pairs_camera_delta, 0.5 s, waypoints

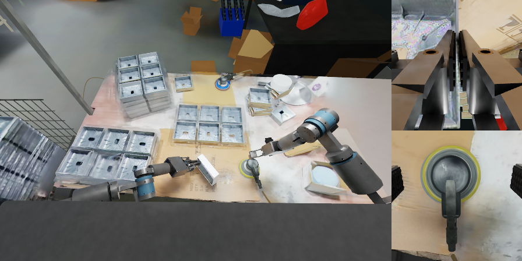R 308 124 822, -4 33 94, 99 -14 9, 91. L 12 170 901, 57 5 82, -59 -67 46, 3. Base. Camera 905, 0 -56 -83

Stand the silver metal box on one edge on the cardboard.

R: position x=+0 y=+0 z=+0 grip=+2 | L: position x=+0 y=+0 z=+0 grip=+48 | base forward=+0 left=+0 turn_left=+0.0
